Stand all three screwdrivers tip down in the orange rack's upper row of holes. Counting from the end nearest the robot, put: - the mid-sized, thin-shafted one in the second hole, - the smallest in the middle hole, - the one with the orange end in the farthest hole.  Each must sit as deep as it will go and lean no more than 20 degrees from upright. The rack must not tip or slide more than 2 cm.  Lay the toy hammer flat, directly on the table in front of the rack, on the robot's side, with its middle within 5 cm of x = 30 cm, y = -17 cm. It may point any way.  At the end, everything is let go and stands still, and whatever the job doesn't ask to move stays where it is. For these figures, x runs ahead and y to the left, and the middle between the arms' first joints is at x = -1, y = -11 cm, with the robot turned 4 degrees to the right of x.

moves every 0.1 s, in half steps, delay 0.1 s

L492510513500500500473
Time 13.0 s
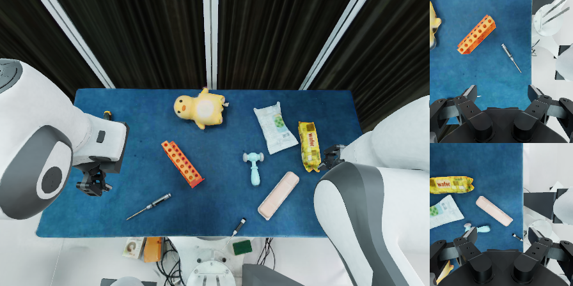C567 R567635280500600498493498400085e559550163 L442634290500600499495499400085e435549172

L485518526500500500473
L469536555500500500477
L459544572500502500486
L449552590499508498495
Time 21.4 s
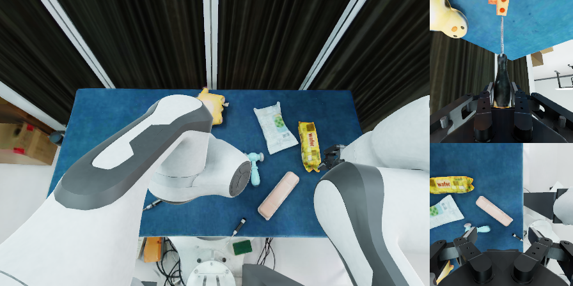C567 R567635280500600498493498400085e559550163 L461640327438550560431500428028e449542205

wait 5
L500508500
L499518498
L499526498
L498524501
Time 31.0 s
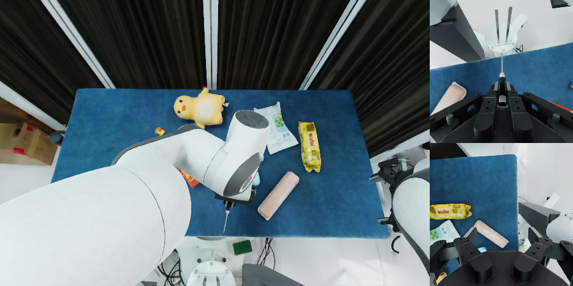C567 R597636273500600498493498400085e558550163 L514677277495594468401500514011e453546227

L453460544537452500490
L451460548537452503490
L442460550537452510490
L439460552536452511490
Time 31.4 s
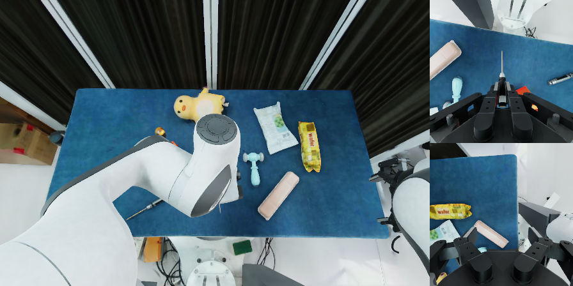C567 R597636273500600498493498400085e558550163 L504668288502600494403501477011e446542209

L440462554536454515490
L438464554533452518490
L441468551532452523490
L442470553531452525490
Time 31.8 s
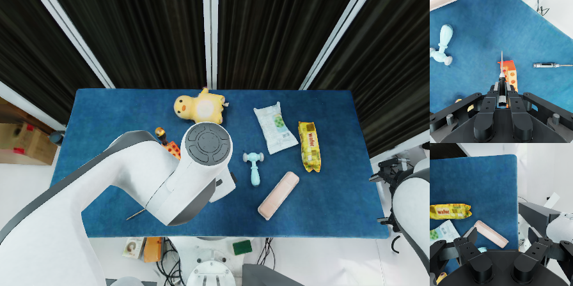C567 R597636273500600498493498400085e558550163 L491660299489598518417501444011e444542199

L450476544526456525490
L457480536522460523490
L469488528517464523490
L476492525514470522490
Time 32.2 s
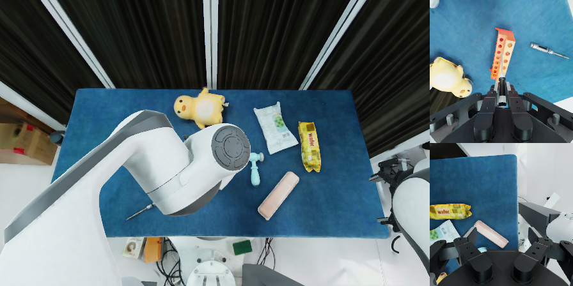C567 R597636273500600498493498400085e558550163 L480655307465590528439501421011e448543200

L483496520511474519490
L486496518510476517490
L487500512506478515490
L491500512506480515490
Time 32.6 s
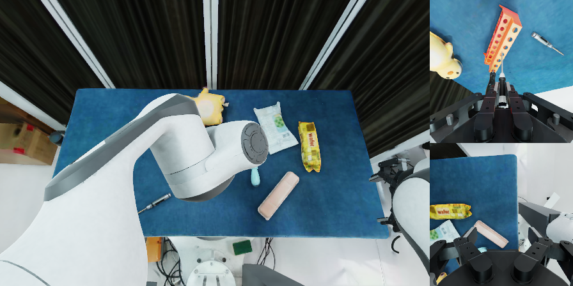C567 R597636273500600498493498400085e558550163 L476654310449582526455500411011e450543208

L494500509507482512490
L496500508507484512490
L498502507504484512490
L496504505504484512490
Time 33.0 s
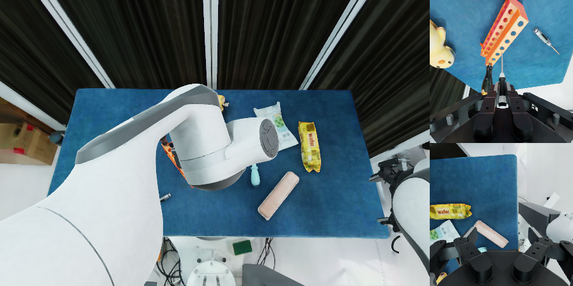C567 R597636273500600498493498400085e558550163 L475655311438576522467501406011e450543217

L499504506503488510490
L498500504502490509490
L501498502501494504490
hold
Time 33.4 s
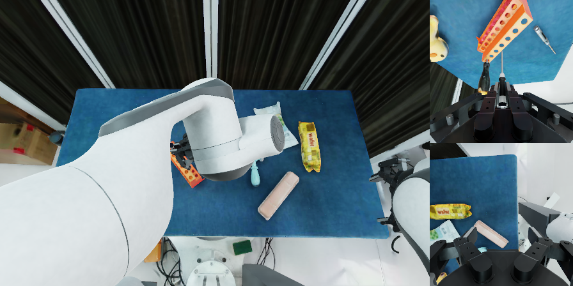C567 R597636273500600498493498400085e558550163 L474656312432571517475500403011e450545225

hold
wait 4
L498508501
L498518501
L501526502
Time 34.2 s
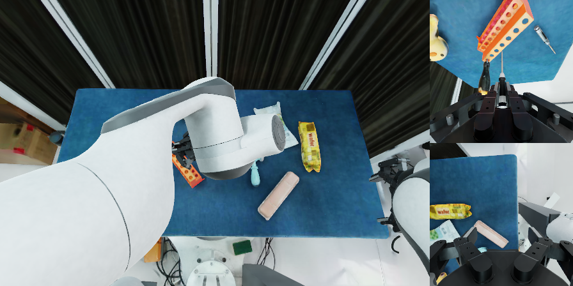C567 R597636273500600498493498400085e558550163 L474656312432571517476500403011e450545227

L501528502
L501528502
L501530502
L501542502
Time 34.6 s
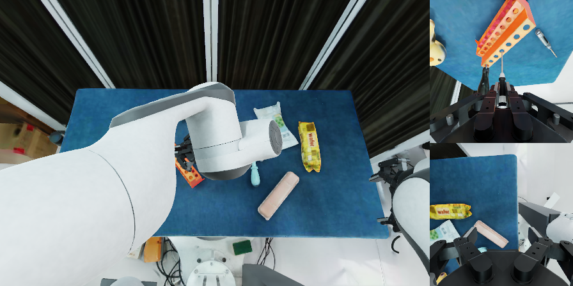C567 R597636273500600498493498400085e558550163 L474662312432571517476500403011e449547231

L500552503
L500560503
L501560504
L502546503
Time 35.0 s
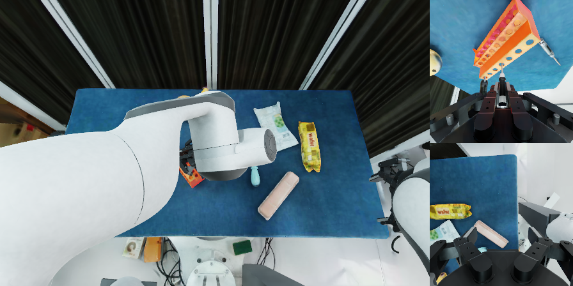C567 R597636273500600498493498400085e558550163 L474671312432571517476500403011e449549238

L502532503
L502512503
L502504503
hold
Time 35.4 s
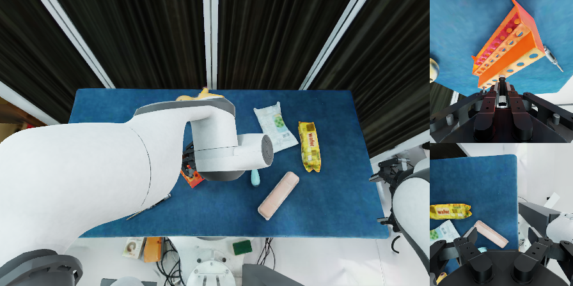C567 R597636273500600498493498400085e558550163 L474678312432571517476500403011e449552244

hold
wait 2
L500502500500500500521
L500500500500500500521
L500500500500500500520
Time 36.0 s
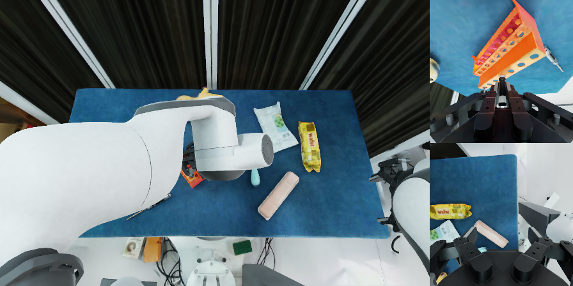C567 R597636273500600498493498400085e558550163 L474678312432571517476500403011e449552244

L500500500500500500512
R492508506500492500470 L513488498
R482516513500484500470 L524476495
R460534527500472500473 L539456489
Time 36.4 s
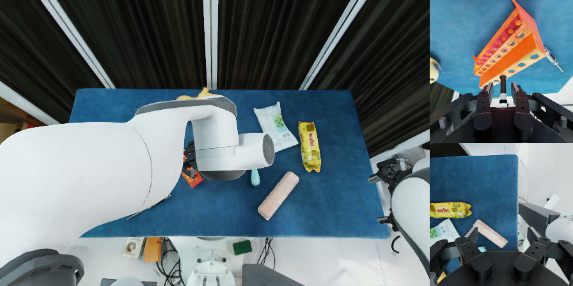C567 R597636274501600498498498400078e559550163 L476677312432571517476500403032e450552244

R446546535500464500482 L544448485499498498500
R429558545501456502491 L523448488497496485500
R424564551501450502500 L498452491493492473500
R417566556503450500500 L452442496492492466500
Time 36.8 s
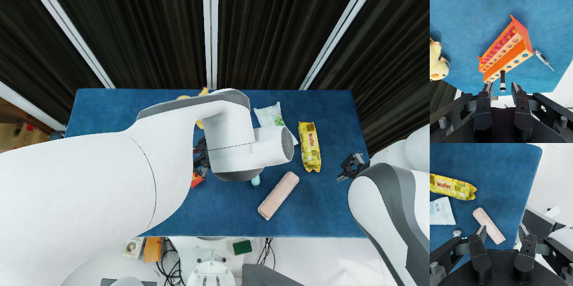C567 R584646281501600498527498404055e563547170 L483667310436576515478501402032e451549235

R417566556503450500500 L431430494492492466500
R416564555501450502500 L411424494493494468500
R419564555500450503500 L402426498493494470500
R420562557500448500500 L394436501494494472500
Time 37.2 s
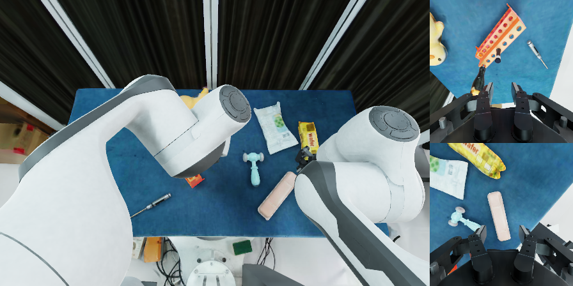C567 R567660293501600499562498422055e566543187 L468652310455589508484501401032e450543209

R422562555501448502500 L394440504494494472500
R425562550501446502500 L392442502495496474500
R430562549501444502500 L390442502495496474500
R439558542500444500500 L390448502497494475500
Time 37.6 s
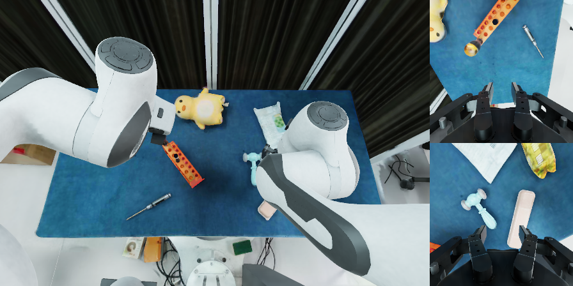C567 R551674303501600500588499453055e563542208 L445638311473596503488500401032e447543196

R446556538500442503500 L388450506495494474500
R466544525500450503500 L386456507495496474500
R480536517501458502500 L383460507497496472500
R492520506500470500500 L389476508497496480500
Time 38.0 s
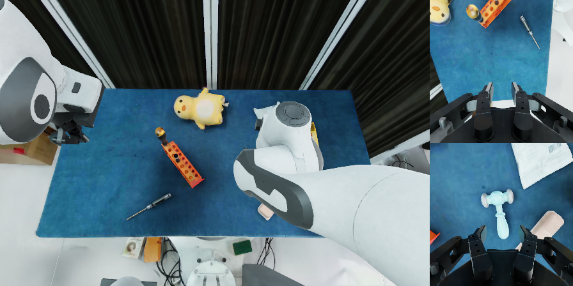C567 R541685310500600500600500492055e557545223 L420628312492600500493500400032e443542195

R494512502500480500500 L397488509498498487500
R498504501500490500500 L423516510498500494500
L439532505
L470540503
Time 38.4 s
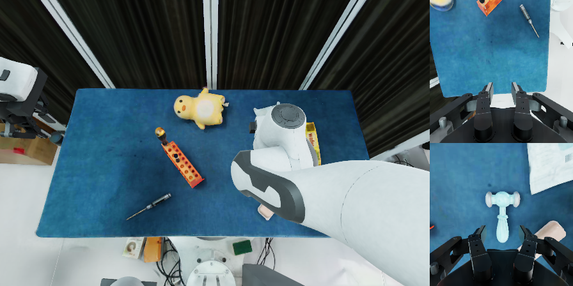C567 R540687310500600499600500504055e556546226 L400628314500600499495499400032e439542202

L486536501
L498520501
L500506500
hold
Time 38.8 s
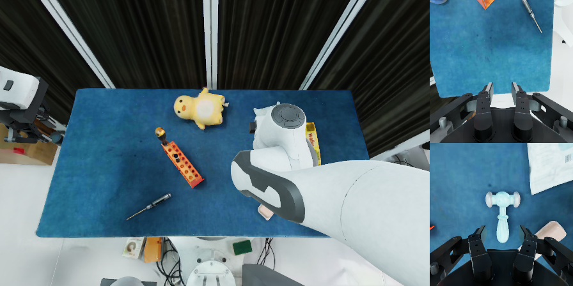C567 R540687310500600500600500504055e556546226 L397634314500600499495499400032e437541205

hold
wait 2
R500512500
R500524500
R502548499
